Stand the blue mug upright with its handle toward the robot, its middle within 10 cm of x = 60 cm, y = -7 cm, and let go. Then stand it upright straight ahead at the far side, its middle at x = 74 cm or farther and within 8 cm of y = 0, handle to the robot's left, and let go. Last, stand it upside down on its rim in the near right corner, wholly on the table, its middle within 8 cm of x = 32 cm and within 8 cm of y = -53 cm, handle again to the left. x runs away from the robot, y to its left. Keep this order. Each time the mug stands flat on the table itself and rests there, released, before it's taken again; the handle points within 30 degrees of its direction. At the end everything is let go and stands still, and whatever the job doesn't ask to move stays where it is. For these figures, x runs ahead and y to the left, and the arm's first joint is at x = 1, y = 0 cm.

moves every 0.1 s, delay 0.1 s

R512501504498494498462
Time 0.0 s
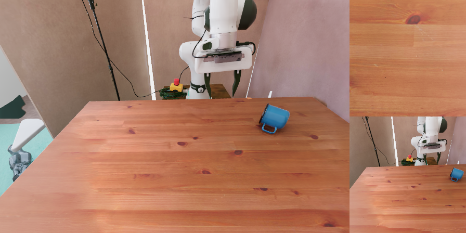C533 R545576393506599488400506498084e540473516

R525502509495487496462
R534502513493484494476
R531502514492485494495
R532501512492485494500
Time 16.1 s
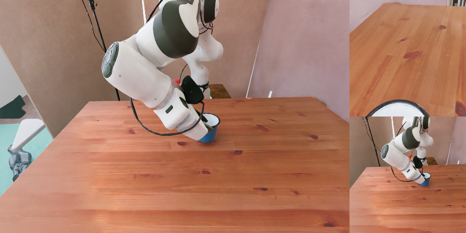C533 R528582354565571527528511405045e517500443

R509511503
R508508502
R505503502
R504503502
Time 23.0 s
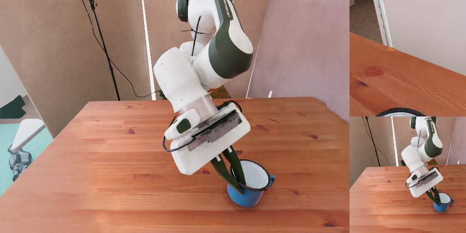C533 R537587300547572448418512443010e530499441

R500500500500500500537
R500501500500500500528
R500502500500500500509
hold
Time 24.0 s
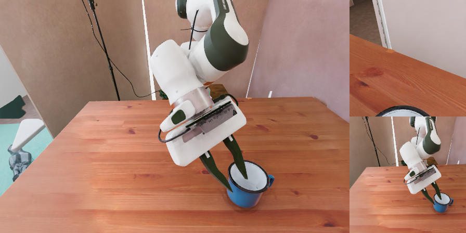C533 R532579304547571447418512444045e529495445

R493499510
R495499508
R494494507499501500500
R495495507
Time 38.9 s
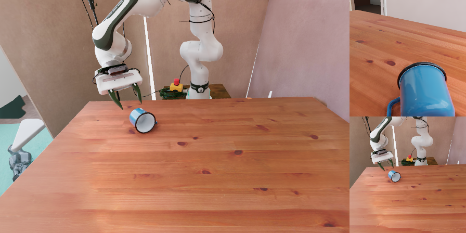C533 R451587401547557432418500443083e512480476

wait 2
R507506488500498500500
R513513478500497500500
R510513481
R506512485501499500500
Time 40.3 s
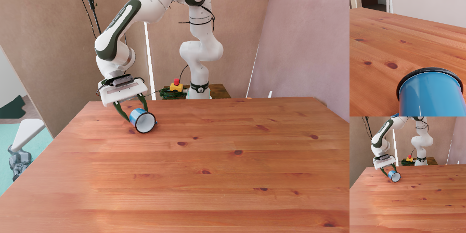C533 R460595388551557435421501439083e512482469

R501503497
R502503495
R504505494
R503505495
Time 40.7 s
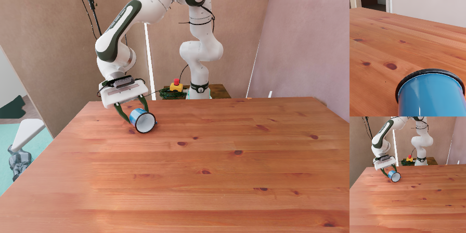C533 R461595386551557435421501439083e512483468

R501503498500500501460
R499501500499500500460
R499500500500500500460
R499500500500500500460
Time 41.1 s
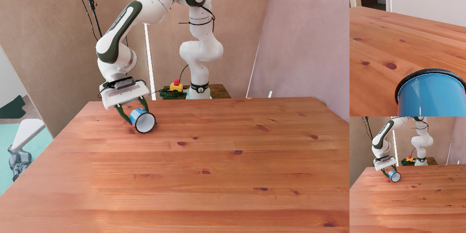C533 R462596386550557435421501439078e512483468

R499500500500500500460
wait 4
R498482502502501500490
R496464504505501500490
R493461508512502499490
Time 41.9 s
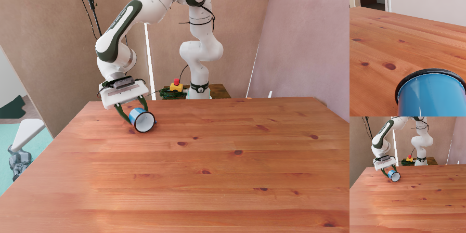C533 R461593386550558436420502440078e513482469

R491475511518503498490
R488493513520504498490
R487492512519504498490
R483489516519505499490
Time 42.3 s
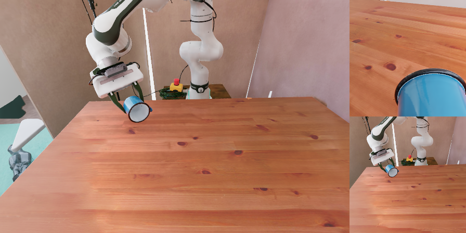C533 R457584390549571449418518446078e516479475

R482489519520505499490
R482493517520505500490
R482495516519505500490
R482495516519506500490
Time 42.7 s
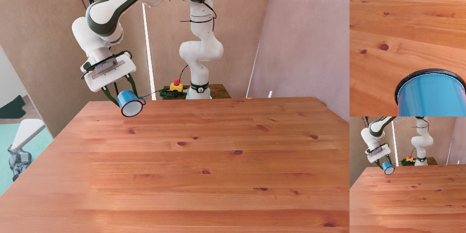C533 R449580398546583467414532461078e515480474

R482494517519506500490
R481494517518506501490
R481495516518506502490
R481495517519506503490
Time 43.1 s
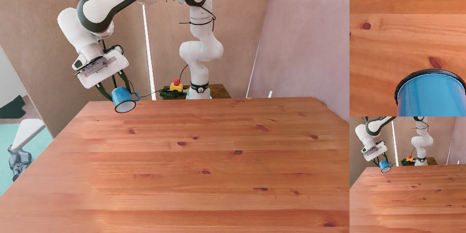C533 R441579405543589486411540479078e513483468

R482494516519506503490
R482495515518506503490
R481496515518506503490
R480496516518506504490
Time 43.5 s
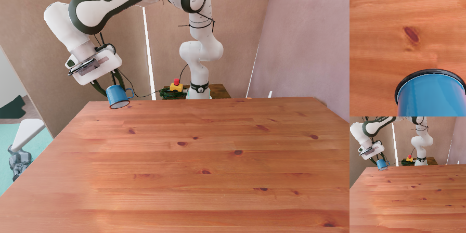C533 R433578412538592508408539498078e510488461

R481495515518507505490e489516485
R482497515517507506490
R481498515517506506490
R483501513518506506490
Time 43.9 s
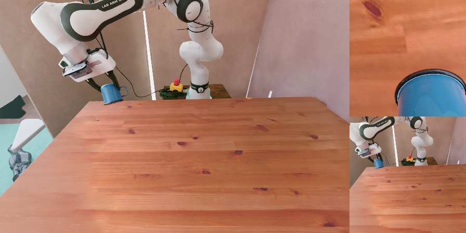C533 R425577419533590528406529517078e506495454

R484502511518506506490
R487505509517506507490
R488505509517506507490
R492510506514504507490
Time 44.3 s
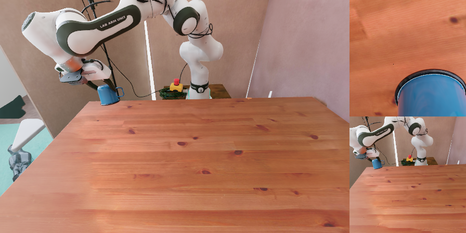C533 R419579424528582550406511533078e503504446

R495513502511503506490
R497512502508502505490
R497505502505501502490
R497504500
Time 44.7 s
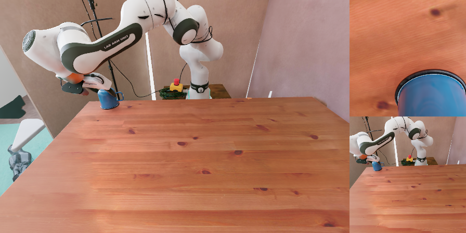C533 R418584425524577559407502537078e502510441

R499504500
R500507500
R500508499
R500508499500501501490
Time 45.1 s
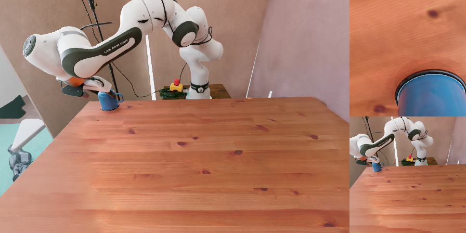C533 R417587426525576560407501537078e501512441

R500506499
R500504499
hold
hold
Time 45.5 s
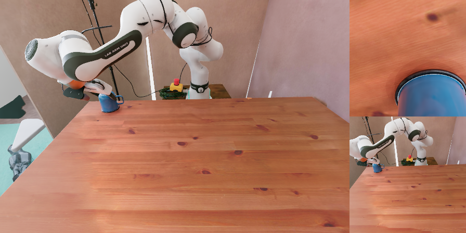C533 R417589426525576560407500538078e501513440

hold
R500502499
R501505499
R501506500
R500507500
R500506500
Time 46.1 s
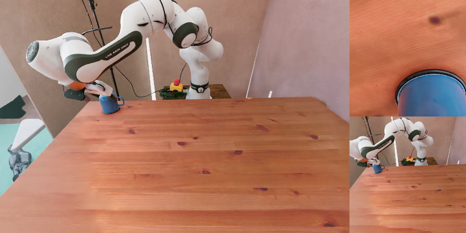C533 R417590425525576560407500538078e501513440

R500506500
R500500500
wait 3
R500500500500500500514
R500500500500500500506
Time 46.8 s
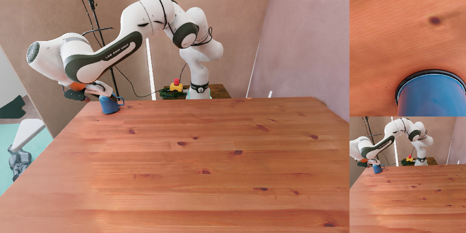C533 R417591426524576560407500538079e501513440

R500500500500500500505
hold
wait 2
R499491498
R498483496
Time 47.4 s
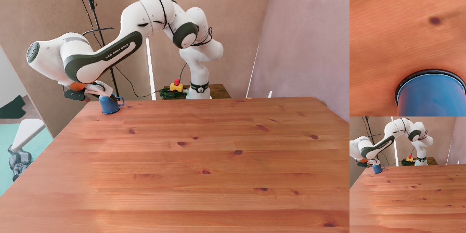C533 R417590425524576560407500538083e501513440

R498469494
R497462494
R497454495
R497450496
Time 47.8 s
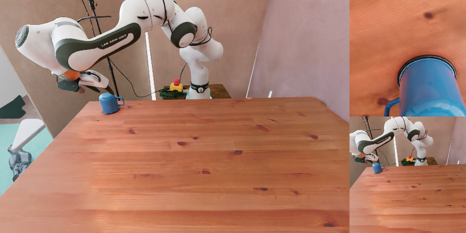C533 R416578423524577559407500538083e499512441

R498470498
R499492500
R499508501
R499504500
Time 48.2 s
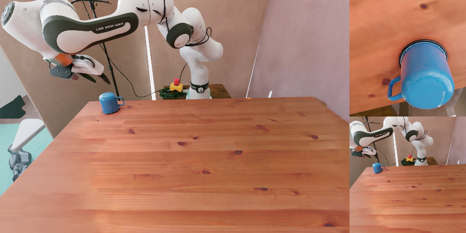C533 R416568422525576560407500538083e496513443

R500497499
R500498500
hold
hold
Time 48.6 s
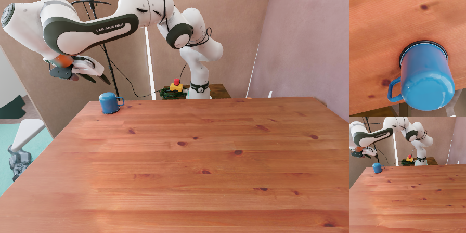C533 R416568422525576560407500538083e496513443

hold
hold
hold
hold
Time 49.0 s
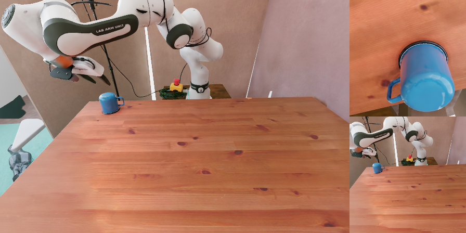C533 R416568422524576560407500538083e496513443

hold
hold
hold
hold
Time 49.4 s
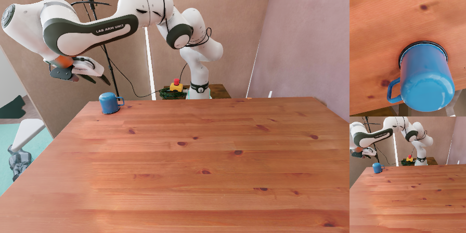C533 R416568422525576560407500538083e496513443

hold
hold
hold
hold
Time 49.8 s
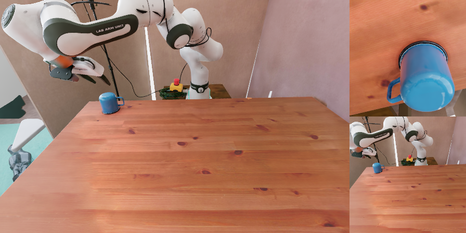C533 R416568422524576560407500538083e496513443

hold
hold
hold
hold
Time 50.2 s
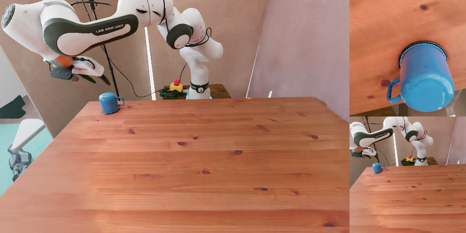C533 R416568422524576560407500538083e496513443

done
